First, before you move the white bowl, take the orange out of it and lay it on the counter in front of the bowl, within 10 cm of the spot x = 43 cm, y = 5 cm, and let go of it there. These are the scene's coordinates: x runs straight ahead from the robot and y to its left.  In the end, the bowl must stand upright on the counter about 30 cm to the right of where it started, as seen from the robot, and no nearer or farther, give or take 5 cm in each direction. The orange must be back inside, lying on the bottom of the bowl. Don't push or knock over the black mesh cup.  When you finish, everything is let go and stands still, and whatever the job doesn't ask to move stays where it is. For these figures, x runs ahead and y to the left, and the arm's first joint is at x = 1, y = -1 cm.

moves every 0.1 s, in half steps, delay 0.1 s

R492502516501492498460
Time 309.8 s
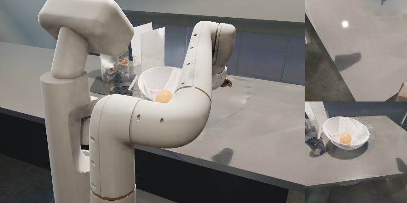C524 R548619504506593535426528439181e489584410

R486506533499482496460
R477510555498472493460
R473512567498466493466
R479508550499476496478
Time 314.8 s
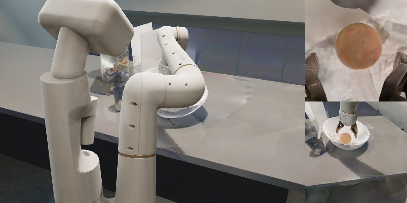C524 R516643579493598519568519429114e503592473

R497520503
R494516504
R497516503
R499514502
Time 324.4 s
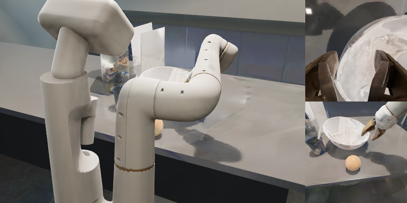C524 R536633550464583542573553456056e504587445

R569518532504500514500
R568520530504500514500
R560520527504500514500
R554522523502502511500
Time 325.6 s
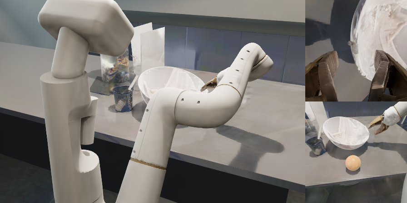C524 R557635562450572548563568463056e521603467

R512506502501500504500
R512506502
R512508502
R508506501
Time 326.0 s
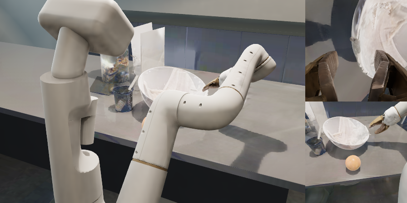C524 R559635563449571548562569463056e522606468

R504504499
R503502497
R501502496
R501502496
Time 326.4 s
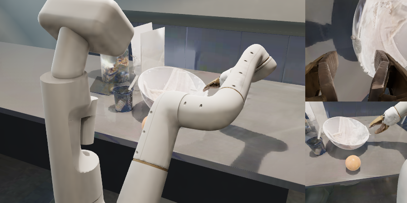C524 R559636563449571548562569463056e523606469

R503502497
hold
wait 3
R486518510500500500494
R472536520500500500494
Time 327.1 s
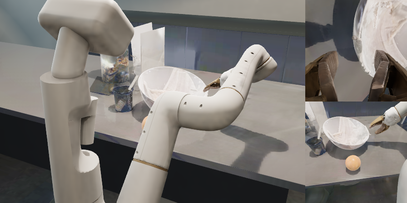C524 R559637563449571548561570462054e522606468

R457544527
R457540527
R468526519
R473522516502498501490
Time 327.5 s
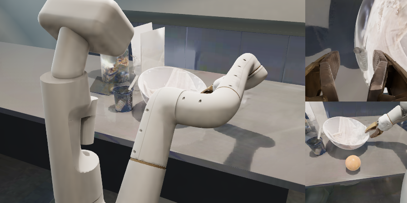C524 R553646568449571548561570462051e520602467

R475524517500498500490
R475524517500498500494
R480518516
R483514511
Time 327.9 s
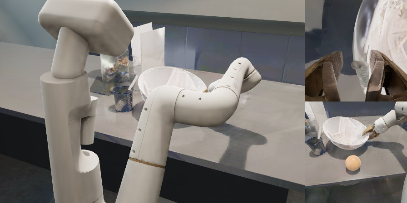C524 R549651570448571548560570462041e519601467

R484512509
R487510508
R489508507
R491508508
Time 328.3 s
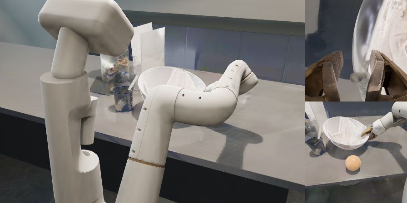C524 R547653572448570548560570462041e518601467

R491508508
R489508507
R490506505
R492504504501498498460
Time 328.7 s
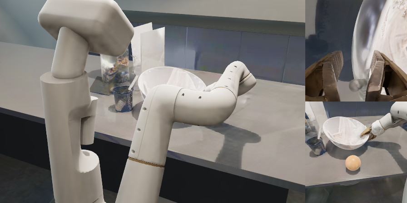C524 R546654572448570549560570463041e518601467

R495502502501498498460
R500504500498498499474
R500504500498500499482
R500506500498500499482
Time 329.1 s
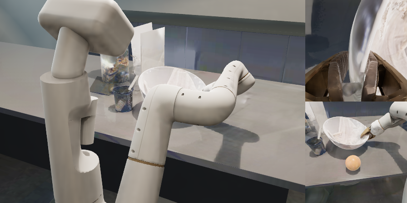C524 R545653573448571548561570464019e518601467

R501504498500500500482
R500504500
R500504500
R500504500
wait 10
R506478487500502500490
R513454475500504500490
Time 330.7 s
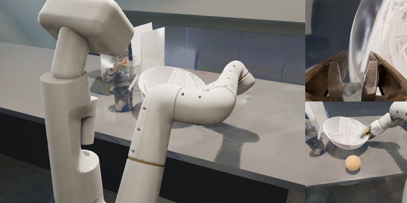C524 R545653573448571548561570463019e517600466

R528430457500508500490
R536408451504512499490
R540408452509512499490
R538418456509512499490
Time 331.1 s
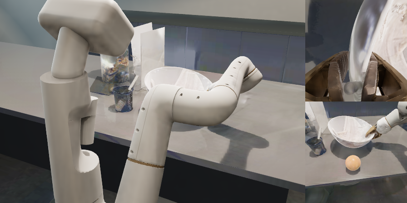C524 R553646562452573548559568456018e517599462

R538430456508512501490
R541440455509514499490
R543448454511514499490
R546456452508516501490
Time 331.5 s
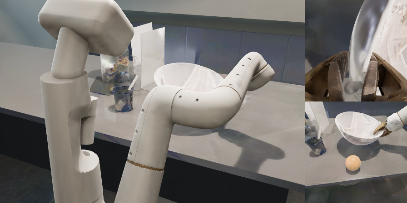C524 R562641552457573553555568451018e517597456

R529462470508510501490
R529464472509510499490e503498465
R535462466509512499490
R552462452509516499490
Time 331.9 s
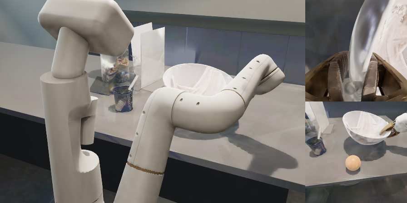C524 R569640544461573556551568447018e518597451

R536464468509512499490
R531466472508510501490
R536466468508512501490
R550466454507516498490
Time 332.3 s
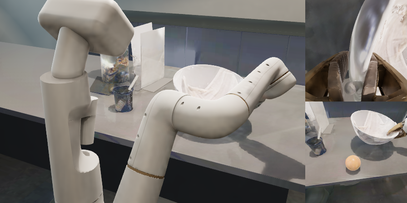C524 R578640536466573559546568443018e519598446

R534466469507510498490
R532468475509510499490
R539472471509512499490
R554476459510514497490
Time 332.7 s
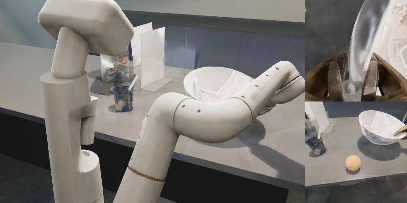C524 R586641527471573561541567439018e520599443

R534472476509510499490
R528492493509506499490
R528508503509504499490
R532516500507504498490
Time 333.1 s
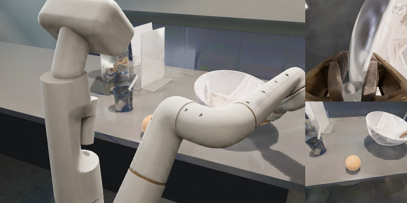C524 R594646522475573564538568437018e523601441

R521500501507502498490e515514488
R512494508509502499490e509510486
R509492510509502499490
R508492507507500498490
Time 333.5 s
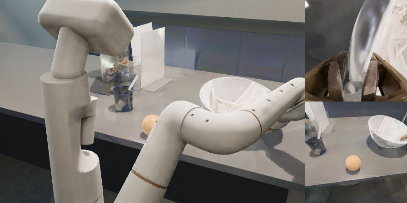C524 R598652522476573564536568437018e525604440

R504490508507500498490
R502494507
R500496506
R500496506
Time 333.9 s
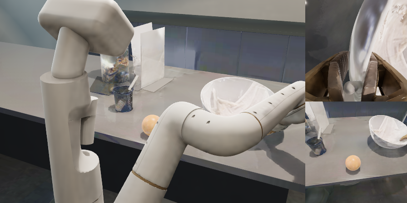C524 R599653522477572566537569438018e526605440

R500498506
R500500506
R500502506
R498502506
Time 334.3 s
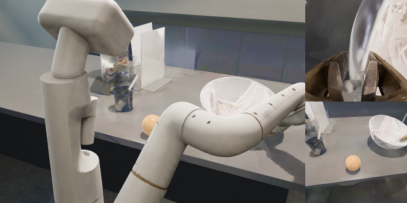C524 R599653522477571566537570438018e526604439

R498502506
R498502506
R498502506
R498502506
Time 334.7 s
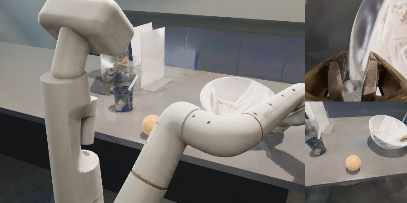C524 R599653522477571567537570439018e526604439

R498502506
R498502506
R500502506
R500502506
R498502506
R498502506
R498502506
R498502506
R498502506
R498500506500498500525
R498500506500498500525
R500498506500500500520
R498492506
R499492504
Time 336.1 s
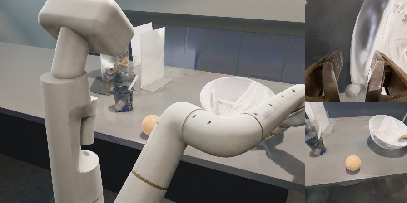C524 R599654522477571566537570438042e526605439

R499492502
R499492502
R499492502
R499494502
hold
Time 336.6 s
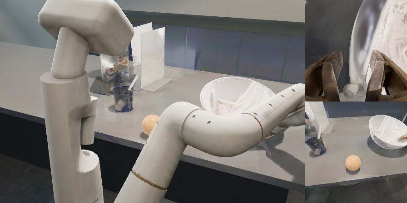C524 R599654522477571566537570438042e526604439

hold
hold
hold
R506480483500500500514
R512462464500500500514
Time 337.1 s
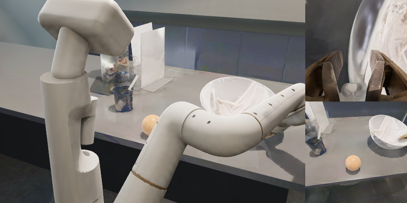C524 R598652522476571566537570439048e526605439

R523442440500500500508
R527434427
R501428448491508497540
R469430473481512493540
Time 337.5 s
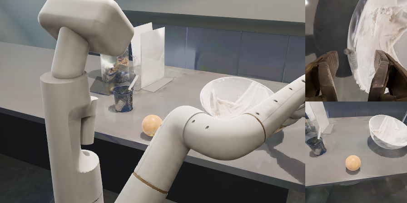C524 R602639510478573565536568436069e525604437

R439432500482508492540
R430448512484508492525
R429458516485508495513
R426468517489504494500
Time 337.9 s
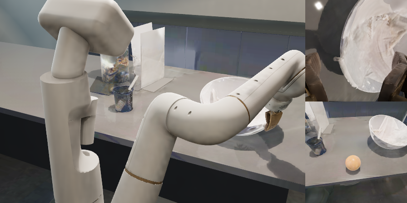C524 R590630510486582555533556424113e513594435

R425482516491502495500
R421488515491504497500
R421490515491504495500
R419492514493502496500
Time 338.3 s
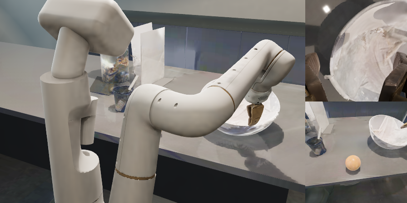C524 R576629513490587548530549418114e502587429

R420492513493502496500
R422494511491502497500
R421496513492502497500
R423498514492502497500
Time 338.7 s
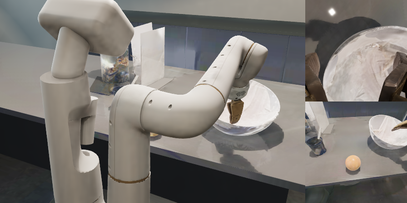C524 R560629516493590543528543414114e496584421

R425498510491502495500
R425498510491502495500
R425498510491504497500
R454498505
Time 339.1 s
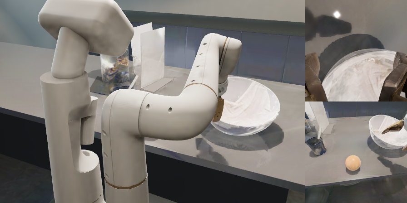C524 R546629518497593537526536410114e493584416

R455500508494500498500
R442504508491504497500
R426504513491502497500
R427502509491502497500
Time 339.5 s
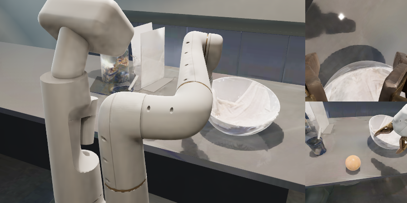C524 R534630520499595532524531408114e493584415

R436502508491502497500
R446502509492502497500
R458504507494502498500
R472504503
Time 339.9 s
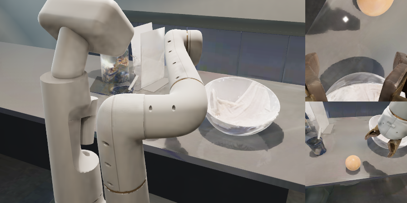C524 R523630522501596527522526406114e493584415

R478502501496500499500
R480502502
R480502504496500499500
R485502501
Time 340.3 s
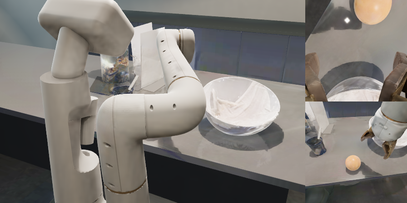C524 R519630522502597525522524405114e493584415

R487502502499502497500
R489502501
R487502500498500499500
R489502501
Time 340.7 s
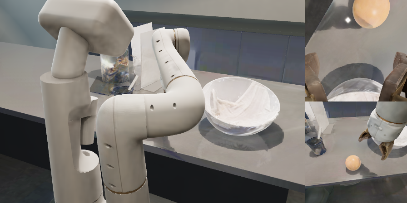C524 R516630522503597524521523405114e493584415

R489502502
R494502500
hold
hold
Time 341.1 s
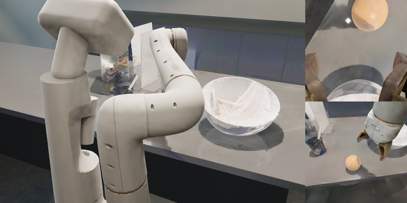C524 R515630523503597524521523405114e493584417

hold
R482512511491504497500
R462520523486506493500
R445526538484504492500
R443528537481506493500
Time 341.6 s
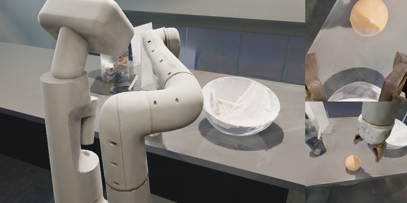C524 R509633526508598515517514402114e494584423

R447528537483504494500
R460544531487502495500
R470560526489502496500
R479558518491504497500
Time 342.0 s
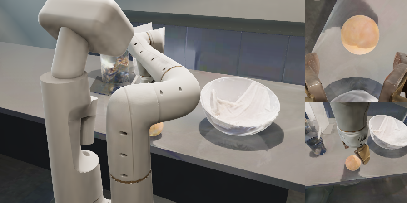C524 R500641531512599505514504401114e496583433

R492552512
R502546505
R506540500
R506532500
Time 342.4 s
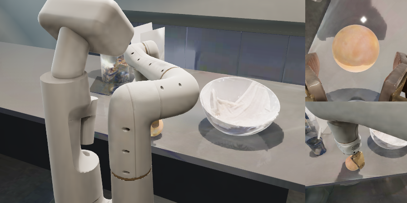C524 R499650533512599503513502401114e497584436

R506526500
R506522500
R504518499
R504514501
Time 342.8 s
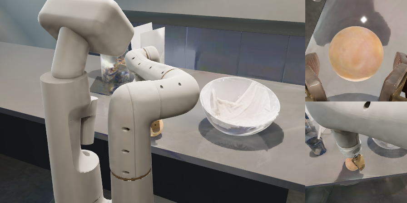C524 R500655533513599503513501401114e497584436

R504512501
R503514499
R503514499
R504512499
